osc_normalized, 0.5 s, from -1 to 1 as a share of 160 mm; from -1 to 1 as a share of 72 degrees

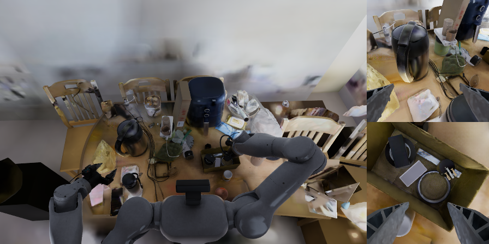R 379 -230 132, 16 10 -98, 61 -79 2, 48. L 249 403 305, 75 -32 -57, -37 -93 3, 83. Camera -148 17 1300, 55 2 -83, -1 -100 -2

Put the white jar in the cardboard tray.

[-0.462, -0.047, -0.181, 0.072, -0.074, 0.118, -0.17, 0.000, 0.000, 0.000, 0.000, 0.000, 0.000, -1.00]
